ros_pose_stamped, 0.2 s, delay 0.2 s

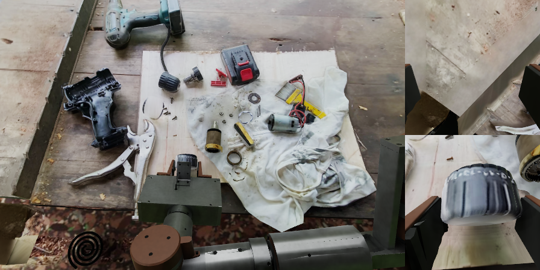R 392 1 38, 76 -6 -65, -9 -100 -1, 50. L 459 443 165, 28 0 -96, 62 -77 18, 72. Camera 226 -21 599, 40 -3 -91, -4 -100 2
right_pose: {position: {x: 0.3923, y: 0.0012, z: 0.0385}, orientation: {x: 0.907, y: -0.042, z: 0.419, w: 0.013}}
right_gripper: {position: 0.0502}
left_pose: {position: {x: 0.4591, y: 0.4434, z: 0.1646}, orientation: {x: 0.931, y: 0.339, z: 0.131, w: 0.050}}
left_gripper: {position: 0.0720}

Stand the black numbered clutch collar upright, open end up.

right_pose: {position: {x: 0.3938, y: 0.0007, z: 0.0365}, orientation: {x: 0.906, y: -0.041, z: 0.421, w: 0.014}}
right_gripper: {position: 0.0386}
left_pose: {position: {x: 0.4590, y: 0.4435, z: 0.1644}, orientation: {x: 0.930, y: 0.339, z: 0.131, w: 0.050}}
